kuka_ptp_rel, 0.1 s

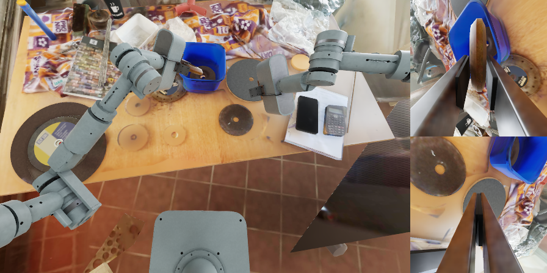R joints 27 66 -13 -93 55 58 -28, 687 -176 172, 47 17 -87, 81 30 50, 0. L joints -147 -98 134 -97 3 81 71, 755 70 206, 57 -30 -77, -68 36 -64, 19. Base. Head 0 70. Camera 304 3 754, 34 -2 -94, 2 -100 2

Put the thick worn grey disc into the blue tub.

L: PTP_REL {A1 -1.77, A2 -1.15, A3 -0.60, A4 6.95, A5 -2.03, A6 -3.50, A7 1.40}
L: GRIP(0.0)
